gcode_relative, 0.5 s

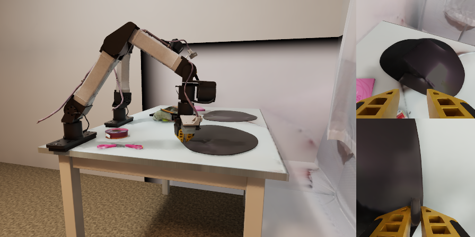R 391 -99 19, -5 -1 -100, -90 -44 5, 9. L 331 509 263, 79 27 -55, 33 -94 1, 30. Camera 551 -893 243, -22 96 -18, 98 22 0

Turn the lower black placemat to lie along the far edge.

T1 G91 G1 X-1.7 Y8.3 Z0.1 A-0.2 B-0.1 C-3.5 S0.0
T2 G91 G1 X0.0 Y0.0 Z0.0 A0.0 B0.0 C0.0 S30.1
